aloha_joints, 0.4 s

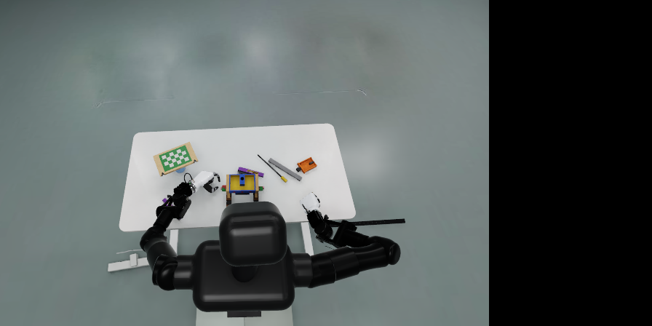R joints 34 -66 9 115 -129 13 -35, 320 -324 34, 0 0 -100, 94 33 0, 33, tips -45 119 185, -47 173 203, -49 123 148, -68 130 138, -88 137 128. L joints -32 16 -46 -52 109 -6 -17, 466 131 17, -10 -78 -62, 96 -23 13, 26, tips 36 113 189, 39 176 200, 43 125 148, 65 130 140, 85 134 133. Camera -90 -7 1309, 47 0 -88, -1 -100 0
[-0.564, 0.279, -0.800, -0.900, 1.898, -0.097, -0.302, 0.28, 0.036, 0.113, 0.189, 0.039, 0.176, 0.200, 0.043, 0.125, 0.148, 0.065, 0.130, 0.140, 0.085, 0.134, 0.133, 0.592, -1.147, 0.158, 2.004, -2.248, 0.234, -0.603, 0.35, -0.045, 0.119, 0.185, -0.047, 0.173, 0.203, -0.049, 0.123, 0.148, -0.068, 0.130, 0.138, -0.088, 0.137, 0.128]

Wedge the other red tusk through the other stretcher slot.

[-0.564, 0.279, -0.800, -0.900, 1.898, -0.097, -0.302, 0.34, 0.036, 0.113, 0.189, 0.039, 0.176, 0.200, 0.043, 0.125, 0.148, 0.065, 0.130, 0.140, 0.085, 0.134, 0.133, 0.592, -1.148, 0.154, 2.007, -2.253, 0.238, -0.603, 0.33, -0.045, 0.119, 0.185, -0.047, 0.173, 0.203, -0.049, 0.123, 0.148, -0.068, 0.130, 0.138, -0.088, 0.137, 0.128]
